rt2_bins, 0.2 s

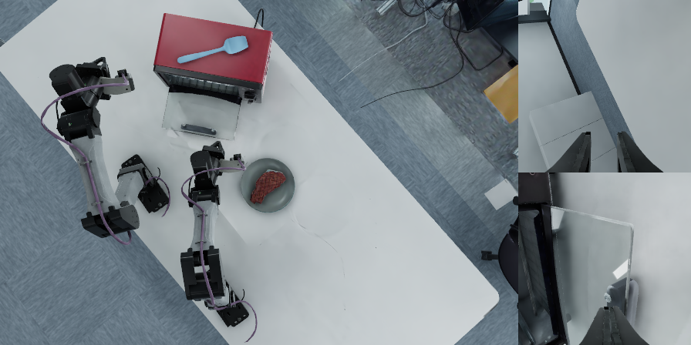R 274 187 80, 54 53 -66, -46 -47 -75, 0. L 149 510 308, 50 64 -58, -38 -44 -81, 15. Camera 286 -36 1358, 3 6 -100, 81 -58 0

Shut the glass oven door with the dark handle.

0 130 124 113 128 129 128 255 128 128 128 128 128 128 212
